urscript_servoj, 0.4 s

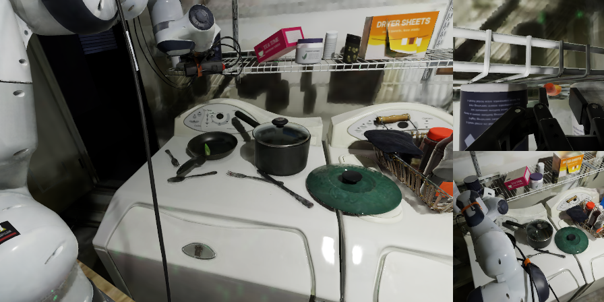R joints 0 18 16 -96 71 157 -85, 785 223 323, 66 60 -44, -66 75 2, 27. Camera -17 -374 460, 74 45 -50, 48 -87 -6
servoj([0.0001, 0.3139, 0.2743, -1.6671, 1.2421, 2.7472, -1.4889])
rq_move(175)

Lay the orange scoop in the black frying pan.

servoj([0.0325, 0.3738, 0.2714, -1.6030, 1.2210, 2.7977, -1.4752])
rq_move(176)
